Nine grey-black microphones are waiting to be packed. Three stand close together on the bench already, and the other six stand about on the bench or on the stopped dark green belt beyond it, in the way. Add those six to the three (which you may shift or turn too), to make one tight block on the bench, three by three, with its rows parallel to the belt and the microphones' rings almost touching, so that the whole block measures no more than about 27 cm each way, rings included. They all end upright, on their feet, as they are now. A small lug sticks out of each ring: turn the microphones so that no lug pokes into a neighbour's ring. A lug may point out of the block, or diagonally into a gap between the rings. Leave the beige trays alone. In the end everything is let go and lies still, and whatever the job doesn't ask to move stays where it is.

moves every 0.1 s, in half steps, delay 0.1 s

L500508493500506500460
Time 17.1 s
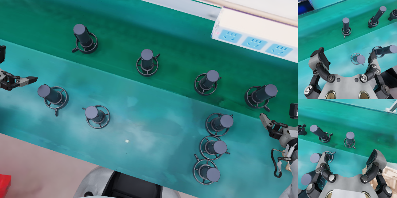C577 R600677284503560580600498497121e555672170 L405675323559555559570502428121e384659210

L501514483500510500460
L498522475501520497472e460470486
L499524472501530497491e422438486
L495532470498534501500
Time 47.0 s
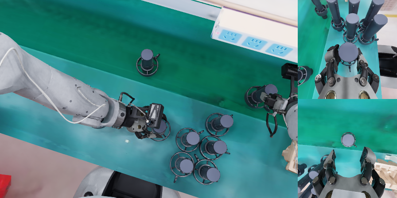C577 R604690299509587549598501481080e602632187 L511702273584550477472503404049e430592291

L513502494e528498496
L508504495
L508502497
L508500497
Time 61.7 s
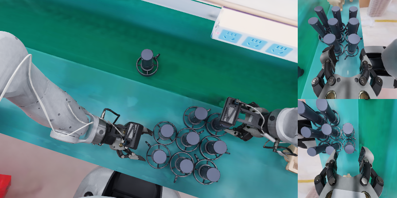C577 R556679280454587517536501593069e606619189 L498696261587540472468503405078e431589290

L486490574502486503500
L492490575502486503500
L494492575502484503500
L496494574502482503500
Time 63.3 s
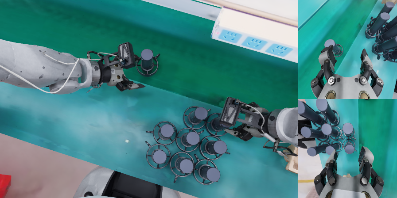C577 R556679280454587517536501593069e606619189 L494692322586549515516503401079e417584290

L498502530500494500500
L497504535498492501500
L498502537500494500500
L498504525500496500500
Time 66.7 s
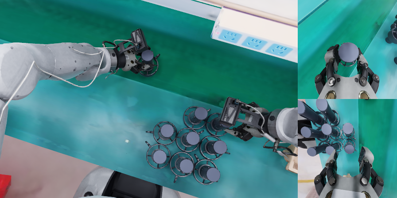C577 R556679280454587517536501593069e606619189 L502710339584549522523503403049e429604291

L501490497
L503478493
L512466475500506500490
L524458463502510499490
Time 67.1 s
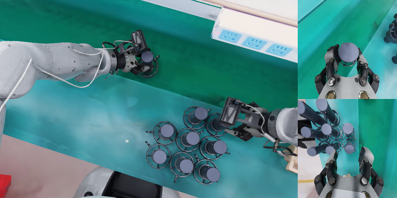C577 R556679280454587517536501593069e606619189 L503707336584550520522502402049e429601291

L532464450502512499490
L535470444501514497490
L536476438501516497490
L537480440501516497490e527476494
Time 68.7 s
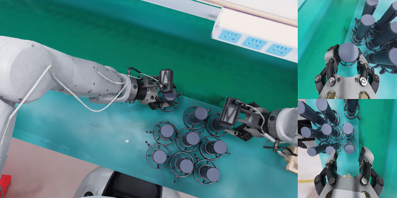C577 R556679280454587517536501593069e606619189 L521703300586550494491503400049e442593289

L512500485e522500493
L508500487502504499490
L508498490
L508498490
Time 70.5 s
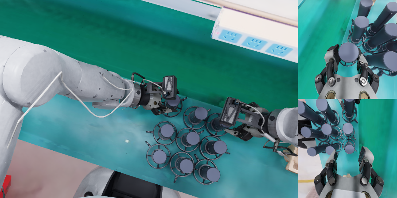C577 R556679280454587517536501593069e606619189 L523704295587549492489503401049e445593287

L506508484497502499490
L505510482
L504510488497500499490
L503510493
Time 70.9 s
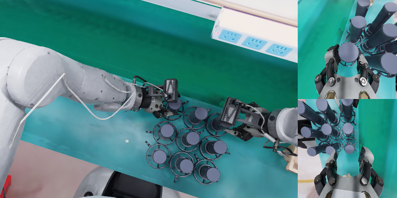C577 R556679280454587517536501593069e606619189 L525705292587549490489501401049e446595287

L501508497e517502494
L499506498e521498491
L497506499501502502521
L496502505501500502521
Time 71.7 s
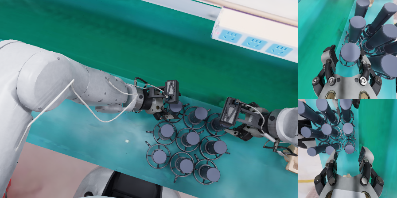C577 R556679280454587517536501593069e606619189 L525706292587548490489500401068e449595286

hold
L493492500503496501500
L488484500506490501500
L479468501503492501500
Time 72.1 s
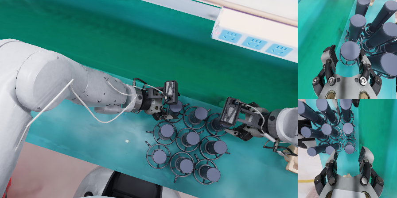C577 R556679280454587517536501593069e606619189 L523705292587549495492503400068e448593286

L472456501
L466452510
L458452513
L458450508
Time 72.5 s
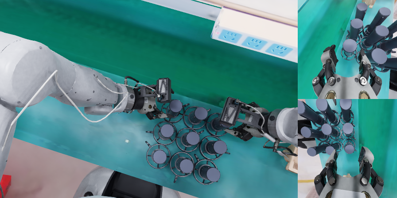C577 R556679280454587517536501593069e606619189 L517696293587549495493502400068e444584286

L458450506
L460450497
L461448495
L465454494e460456493
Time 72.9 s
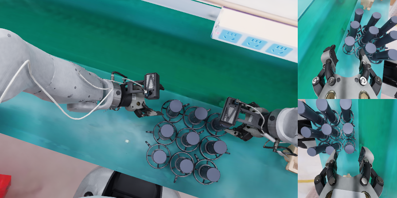C577 R556679280454587517536501593069e606619189 L509686292587549495493502400068e438574285

L470460498e460464493
L486478500
L496492501
hold
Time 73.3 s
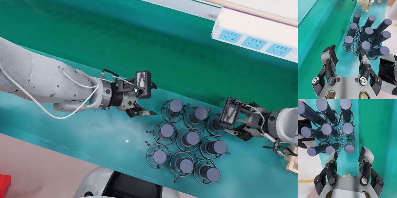C577 R556679280454587517536501593069e606619189 L505682292587549495493503400068e433569284

hold
hold
hold
hold
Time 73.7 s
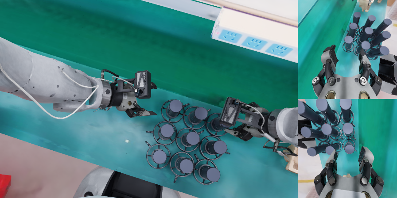C577 R556679280454587517536501593069e606619189 L505681292587549495493503400068e433569284

hold
hold
hold
hold
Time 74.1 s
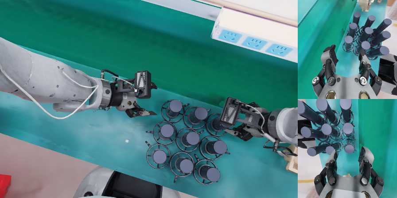C577 R556679280454587517536501593069e606619189 L505681292587549495493503400068e433569284

hold
hold
hold
hold
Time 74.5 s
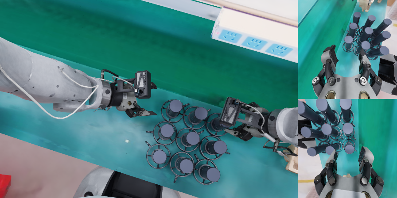C577 R556679280454587517536501593069e606619189 L505681292587549495493503400068e433569284

done
